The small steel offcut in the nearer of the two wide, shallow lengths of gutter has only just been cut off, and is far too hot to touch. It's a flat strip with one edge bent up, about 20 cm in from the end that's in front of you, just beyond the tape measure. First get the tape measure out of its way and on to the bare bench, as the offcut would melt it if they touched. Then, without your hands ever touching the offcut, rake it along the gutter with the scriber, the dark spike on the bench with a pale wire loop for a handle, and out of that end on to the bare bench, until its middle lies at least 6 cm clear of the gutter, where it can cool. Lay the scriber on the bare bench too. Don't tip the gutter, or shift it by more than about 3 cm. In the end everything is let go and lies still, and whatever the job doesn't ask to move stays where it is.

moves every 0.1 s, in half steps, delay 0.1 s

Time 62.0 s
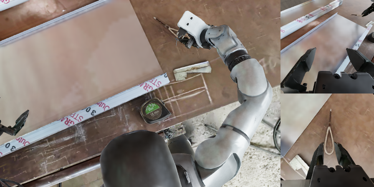C581 R526731331450580533555500583025e558670277 L412700273534558574591499459081e425680204

R492524515508510512490
R494512513508508510490
R495510512506506505490
R496514507504504504490
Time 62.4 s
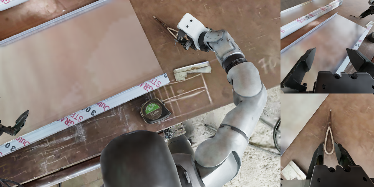C581 R525736332448577537558500581025e556674277 L412700273534558574591499459081e425680204

R497512506
R500502506
R500500503500500503525
R499500501499500501525
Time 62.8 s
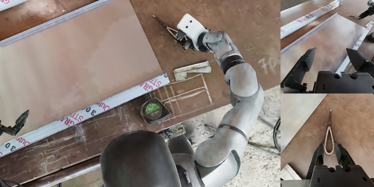C581 R525737333448576539560500580027e555675277 L412700273534558574591499459081e425680204

R499498501500500500520
hold
hold
hold
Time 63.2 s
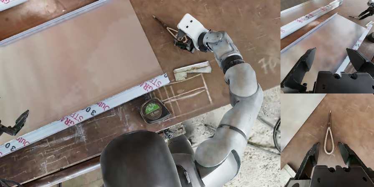C581 R525737333448576539560500580049e555675277 L412700273534558574591499459081e425680204

hold
R500460500505500507500
R500422500509500514500
R497396494509496519500
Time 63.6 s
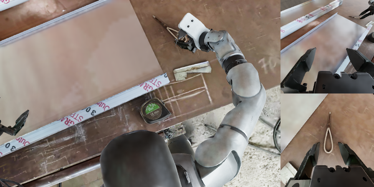C581 R527734333447575541560498580049e557673276 L412700273534558574591499459081e425680204

R487394488508492521500
R488392486508490521500
R489392488509490519500
R490430491505492515500
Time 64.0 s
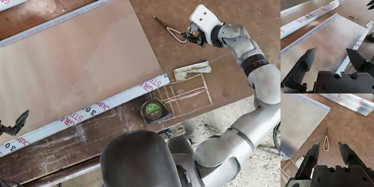C581 R528715332440567544558498582049e566663272 L412700273534558574591499459081e425680204

R488466495502496510500
R490490499500498506500
R493492502e503510497
R496492502
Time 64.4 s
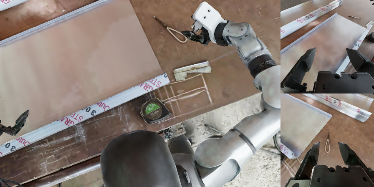C581 R527709331436563543556500583049e567660270 L412700273534558574591499459081e425680204

R497492503
R496492504
R499496501
R499496501
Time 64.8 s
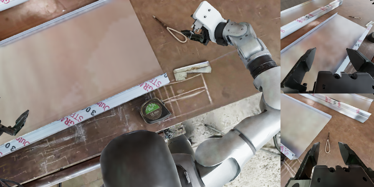C581 R527708332436563543556500583049e568661270 L412700273534558574591499459081e425680204

hold
hold
hold
hold
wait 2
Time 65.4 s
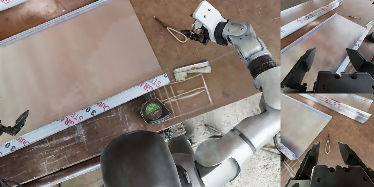C581 R527708332435563543555500583049e568661270 L412700273534558574591499459081e425680204

hold
hold
hold
hold
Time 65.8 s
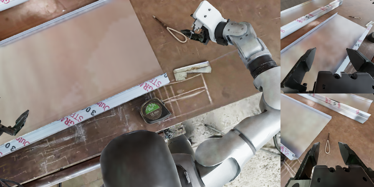C581 R527708332435563543556500583049e568661270 L412700273534558574591499459081e425680204

hold
hold
hold
hold
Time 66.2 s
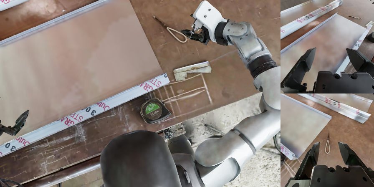C581 R527708332435563543556500583049e568661270 L412700273534558574591499459081e425680204

hold
hold
hold
hold
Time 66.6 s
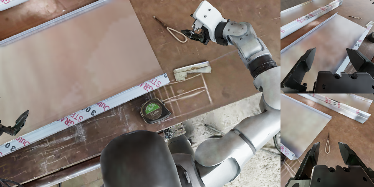C581 R527708332435563543556500583049e568661270 L412700273534558574591499459081e425680204

done
